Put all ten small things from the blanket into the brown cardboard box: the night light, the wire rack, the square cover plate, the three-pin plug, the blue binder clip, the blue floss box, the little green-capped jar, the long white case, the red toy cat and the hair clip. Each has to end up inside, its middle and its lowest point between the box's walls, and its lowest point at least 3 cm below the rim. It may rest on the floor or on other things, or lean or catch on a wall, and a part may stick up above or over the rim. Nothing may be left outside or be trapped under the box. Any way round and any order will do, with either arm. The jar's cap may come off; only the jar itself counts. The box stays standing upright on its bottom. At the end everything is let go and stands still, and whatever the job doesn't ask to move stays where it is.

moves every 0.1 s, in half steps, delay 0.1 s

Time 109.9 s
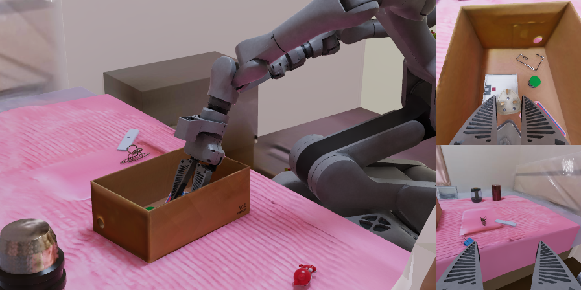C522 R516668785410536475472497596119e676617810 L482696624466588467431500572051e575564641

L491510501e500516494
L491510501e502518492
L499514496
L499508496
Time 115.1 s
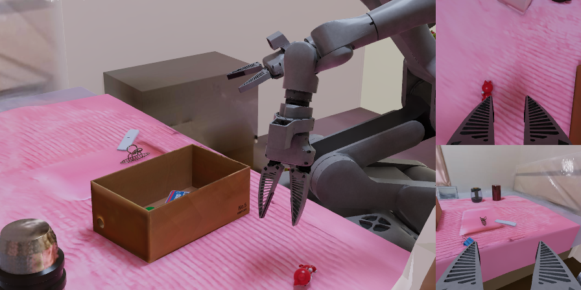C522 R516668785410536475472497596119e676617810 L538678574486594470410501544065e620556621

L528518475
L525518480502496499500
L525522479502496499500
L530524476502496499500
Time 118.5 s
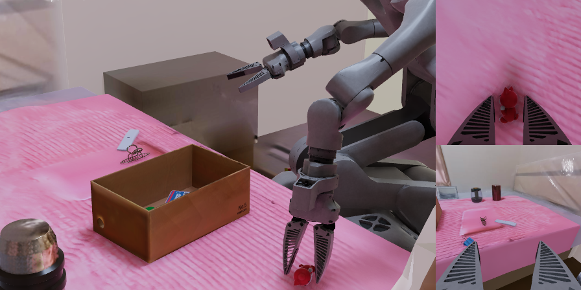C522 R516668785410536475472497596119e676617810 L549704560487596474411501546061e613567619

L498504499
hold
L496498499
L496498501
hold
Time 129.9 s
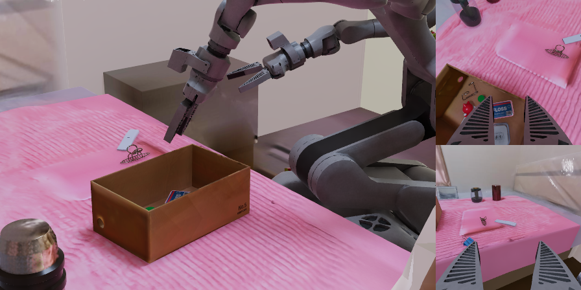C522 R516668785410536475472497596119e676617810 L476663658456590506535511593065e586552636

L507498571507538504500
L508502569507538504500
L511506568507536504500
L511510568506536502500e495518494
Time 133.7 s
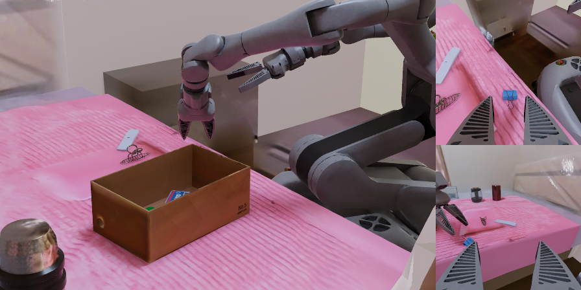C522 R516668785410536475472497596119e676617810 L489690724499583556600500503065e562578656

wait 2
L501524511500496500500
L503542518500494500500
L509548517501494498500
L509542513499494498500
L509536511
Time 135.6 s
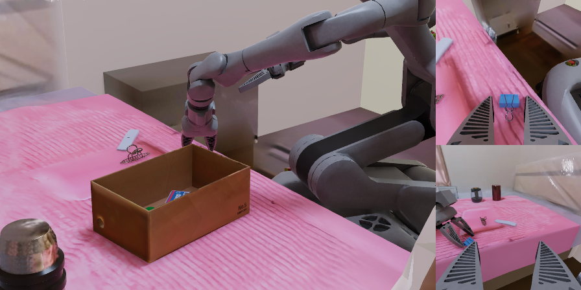C522 R516668785410536475472497596119e676617810 L489704731495582556600500509065e561587659

L500500500500500500460
L500500500500500500460
L500500500500500500460
L500500500500500500462
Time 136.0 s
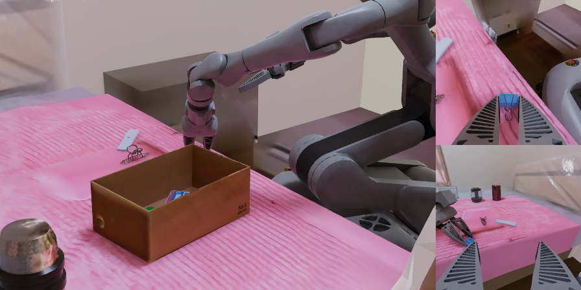C522 R516668785410536475472497596119e676617810 L489704731495582556600500509039e561587659

L500500500500500500462
L500500500500500500462
L499480498
L499458498
L496422486
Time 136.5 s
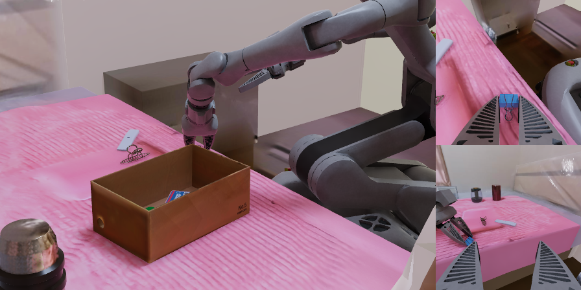C522 R516668785410536475472497596119e676617810 L489703731495583556600500508039e562585658

L496394478
L495426484
L496472493
L502494501
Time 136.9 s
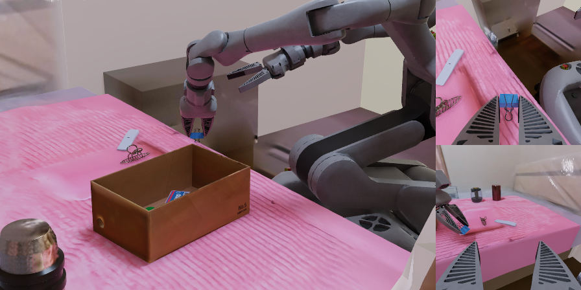C522 R516668785410536475472497596119e676617810 L488689728495583556600501508039e564577654

L502494501
L501494502
L501496502
hold
hold
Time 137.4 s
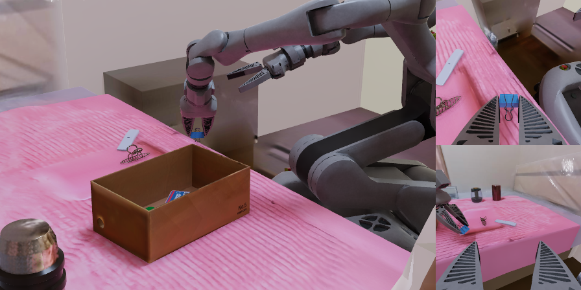C522 R516668785410536475472497596119e676617810 L489689728495582556600500509039e564576654

L495474482500496500490
L493452462500492500490
L487446448500482500490
L485452445500474500490
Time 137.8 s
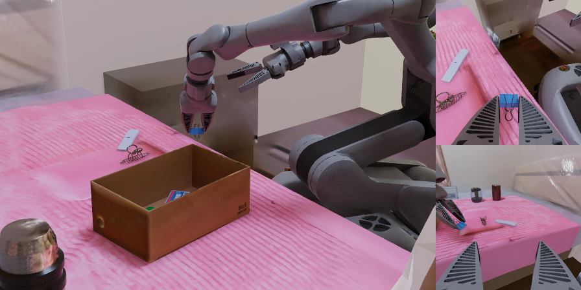C522 R516668785410536475472497596119e676617810 L488683723493582556599500513039e566573650

L485456441501468502490
L485458439501466502490
L484460436500462500490
L483460438500462500490
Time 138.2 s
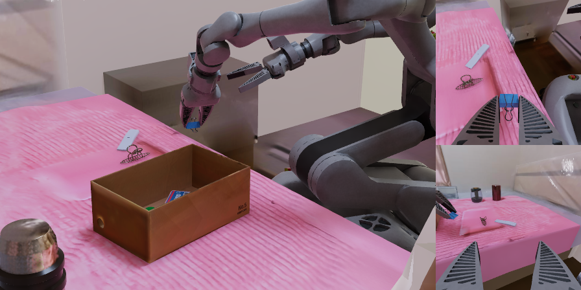C522 R516668785410536475472497596119e676617810 L485674712480582554594499535039e575567641

L486464437501462502490e553498451
L486468437501462502490e552504453
L497486436501460498490
L493486439500460500490
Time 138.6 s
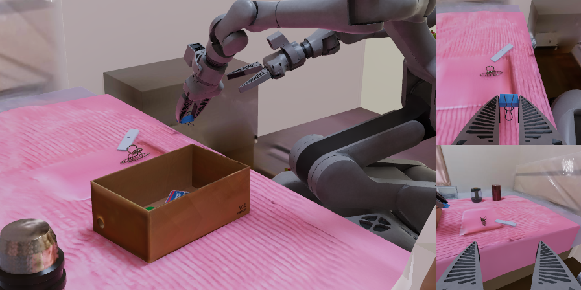C522 R516668785410536475472497596119e676617810 L481666700465581547580500560039e584565632

L491484441500462500490
L491486441500462500490
L491488441499462502490
L493492441499462502490
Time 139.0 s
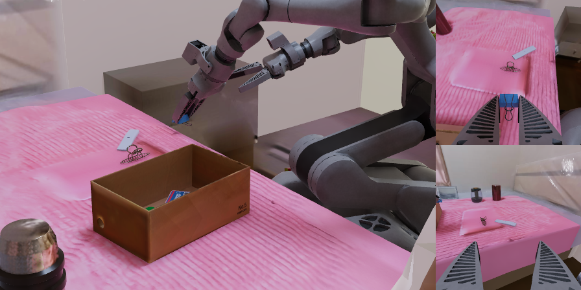C522 R516668785410536475472497596119e676617810 L479662689452580536560500580039e591565628

L492494443500462500490
L490494443500462500490e519520487
L490494443499462502490e516522488
L499510443501462498490
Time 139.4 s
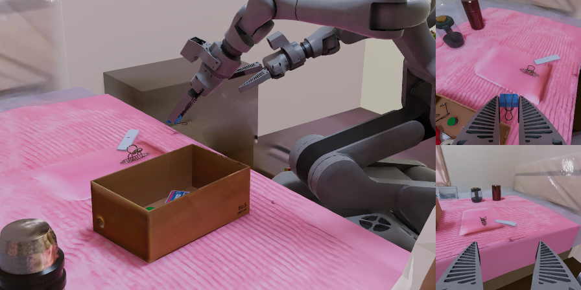C522 R516668785410536475472497596119e676617810 L476658677443579521535501594039e596566625

L492500445502462501490
L486492443501462504490
L486496443499462504490
L488498444499460502490
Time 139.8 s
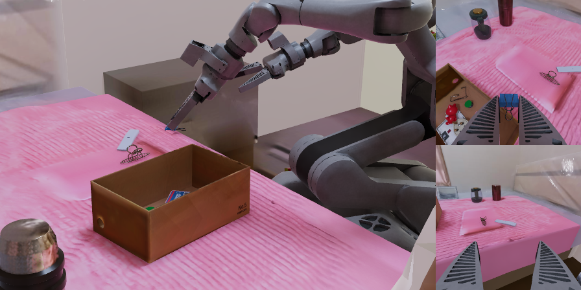C522 R516668785410536475472497596119e676617810 L474658665439579505508500600039e597568624

L488502444500460500490
L489504446499462502490
L488504442499462502490
L490506443500462500490
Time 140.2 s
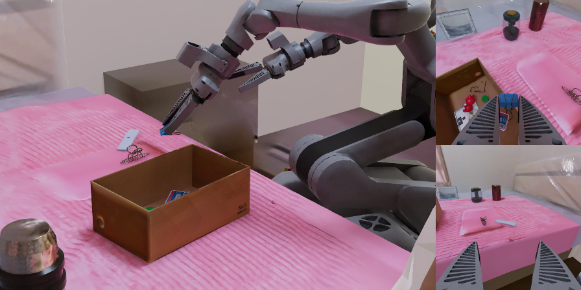C522 R516668785410536475472497596119e676617810 L472656653439578487480500598039e595569625

L490506438500460500490
L488508438499460502490
L476486434498462506490
L471472432498462508490
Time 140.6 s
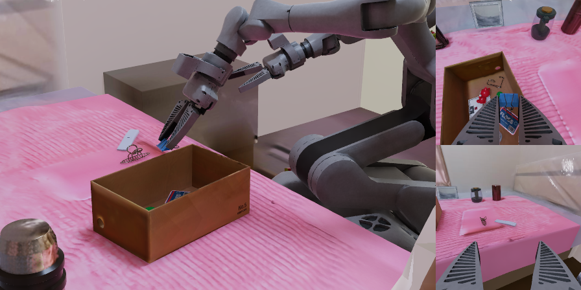C522 R516668785410536475472497596119e676617810 L471661641446579471454501589039e589566629

L473480431496462505490
L473484431496464505490
L475490432496468505490
L481502432497470503490
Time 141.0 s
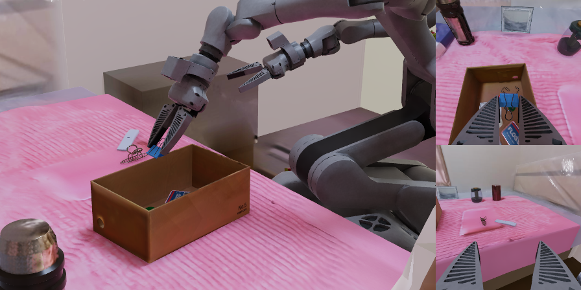C522 R516668785410536475472497596119e676617810 L467660626454578457432500573038e581558638

L485514433498476501490
L484520435498484501490
L490538438500492500490e476512522
L493546441e479512521
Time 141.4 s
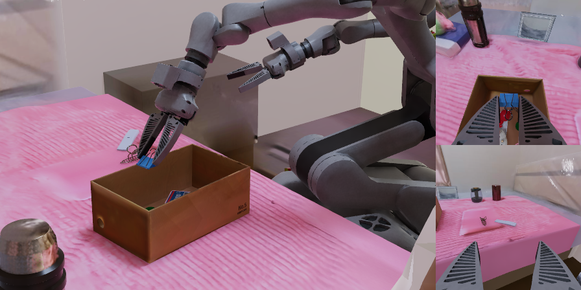C522 R516668785410536475472497596119e676617810 L464663613459576450422500563038e575559643

L486536452
L490550457
L500570465
L501574469
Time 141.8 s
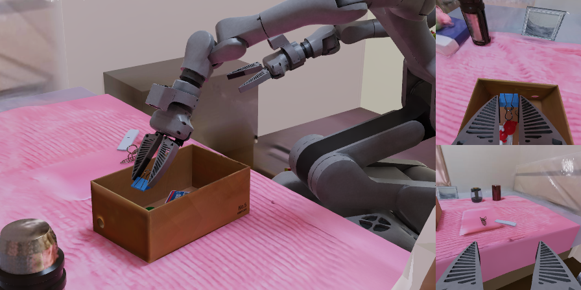C522 R516668785410536475472497596119e676617810 L461671603459576450421498562038e571564646

L501576475
L500576479
L504548489
L505544491
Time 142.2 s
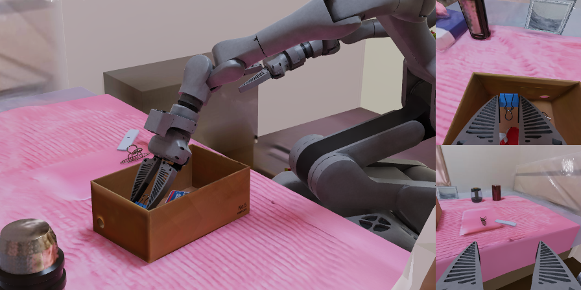C522 R516668785410536475472497596119e676617810 L460684599459577450421498562038e568573648

L501546490
L503550490
L504532493
L504528495
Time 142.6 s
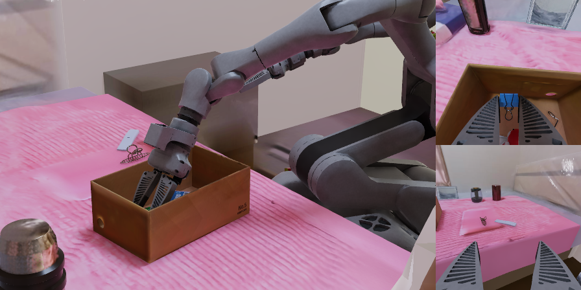C522 R516668785410536475472497596119e676617810 L460691598459577450421499562038e566578650

L504526495
L503528497
L503522497
L503520497
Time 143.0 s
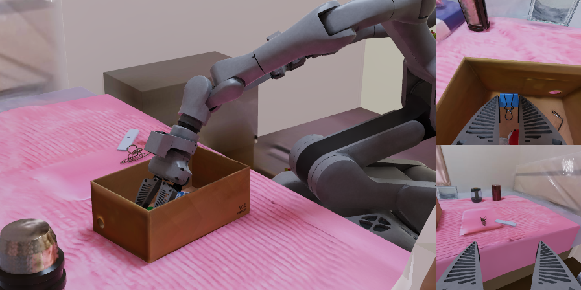C522 R516668785410536475472497596119e676617810 L460696597460577450421499562038e565581651

L501516496
L503516497
L502516499
L501514498
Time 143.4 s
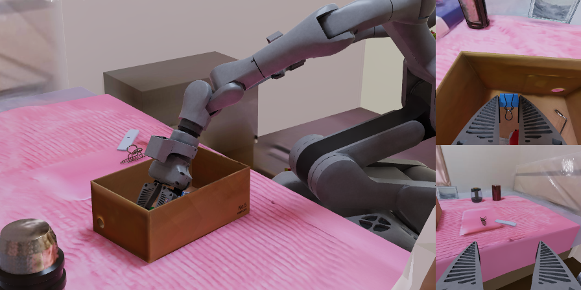C522 R516668785410536475472497596119e676617810 L460698597460577450421499562038e564583652

L501510498
L502508499
L502504499
L502504499
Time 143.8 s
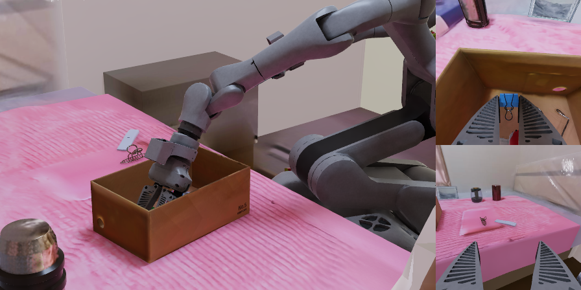C522 R516668785410536475472497596119e676617810 L460700597460577450421499562038e564584653

hold
hold
hold
hold
hold
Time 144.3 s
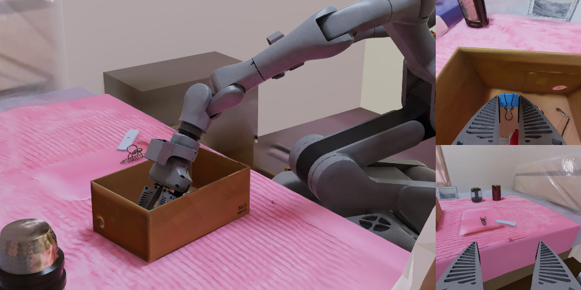C522 R516668785410536475472497596119e676617810 L460700597460577450422500562038e564585653

hold
hold
L501500498498500499516
L501500498500500500516
L500500500500500500515
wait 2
